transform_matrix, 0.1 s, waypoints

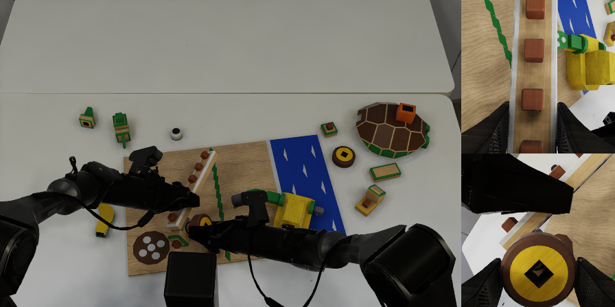R 256 45 126, 33 85 -40, 53 -52 -67, 51. L 319 85 120, 28 -67 -68, -21 -74 64, 31. Camera -239 -34 1082, 58 3 -82, 6 -100 0
right matrix: 0.778 0.532 0.335 0.256 -0.013 -0.519 0.855 0.045 0.629 -0.669 -0.396 0.126; gripper: 0.051
left matrix: 0.936 -0.206 0.284 0.319 0.041 -0.740 -0.671 0.085 0.349 0.640 -0.685 0.120; gripper: 0.031

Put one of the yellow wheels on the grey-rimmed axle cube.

right matrix: 0.771 0.542 0.336 0.259 -0.018 -0.509 0.861 0.051 0.637 -0.669 -0.382 0.128; gripper: 0.011
left matrix: 0.939 -0.203 0.279 0.319 0.042 -0.735 -0.677 0.084 0.342 0.647 -0.681 0.120; gripper: 0.000
